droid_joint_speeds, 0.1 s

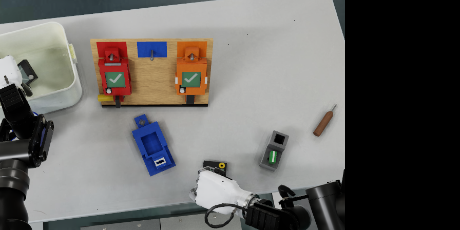R joints 79 -38 -40 116 -134 -6 -29, 289 -113 40, 0 0 -100, 19 98 0, 75, tips -69 104 178, -72 195 188, -67 123 143, -86 121 132, -107 126 124. L joints -59 5 -50 -19 120 -2 26, 622 349 58, 37 -18 -91, 84 47 25, 58, tips 29 101 191, 31 192 199, 40 128 150, 61 130 141, 81 136 135. Camera 92 -1 1117, 35 -3 -94, -8 -100 0

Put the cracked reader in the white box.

[0.00, 0.00, 0.00, 0.00, 0.00, 0.00, 0.00, 0.11, 0.000, 0.000, 0.000, 0.000, 0.000, 0.000, 0.000, 0.000, 0.000, 0.000, 0.000, 0.000, 0.000, 0.000, 0.000, 0.01, 0.00, -0.01, 0.00, 0.02, -0.01, 0.00, 0.57, 0.000, 0.000, 0.000, 0.000, 0.000, 0.000, 0.000, 0.000, 0.000, 0.000, 0.000, 0.000, 0.000, 0.000, 0.000]
